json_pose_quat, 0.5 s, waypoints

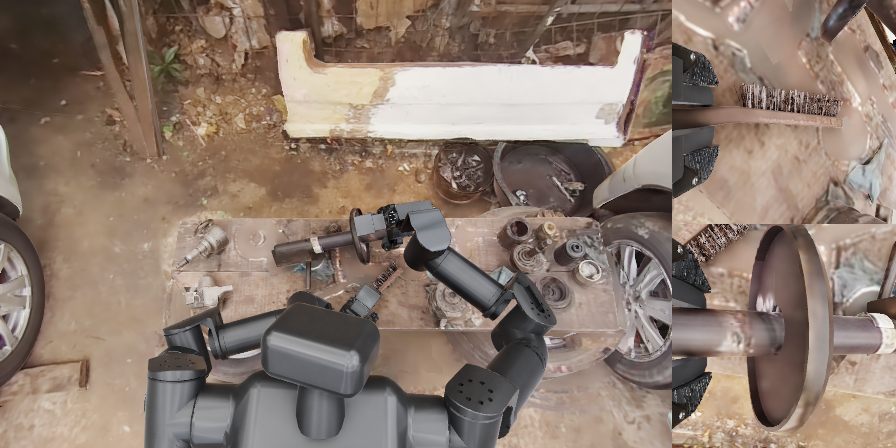R 520 -135 117, 23 18 -96, 93 24 27, 42. L 321 -96 24, 49 -31 -81, -57 -82 -4, 21. Camera -33 -8 1317, 43 0 -90, 5 -100 2
{"right": {"position": [0.520, -0.135, 0.117], "rotation": [0.037, 0.599, 0.787, 0.143], "gripper": 0.042}, "left": {"position": [0.321, -0.096, 0.024], "rotation": [0.075, 0.907, -0.292, 0.295], "gripper": 0.021}}

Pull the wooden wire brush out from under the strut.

{"right": {"position": [0.522, -0.144, 0.090], "rotation": [-0.006, 0.600, 0.777, 0.188], "gripper": 0.000}, "left": {"position": [0.317, -0.085, 0.031], "rotation": [0.138, 0.804, -0.514, 0.266], "gripper": 0.000}}
